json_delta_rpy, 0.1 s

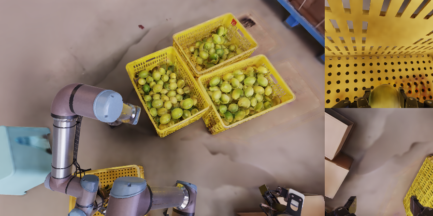R 376 -440 429, 48 2 -87, 0 100 2, 88. L -227 -19 92, 29 12 -95, 83 -52 19, 48. Camera 89 -85 1158, 19 27 -95, 82 -57 0

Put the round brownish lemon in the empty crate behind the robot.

{"left": {"position": {"x": 0.0, "y": -0.5, "z": 0.3}, "grip": 0.09}}
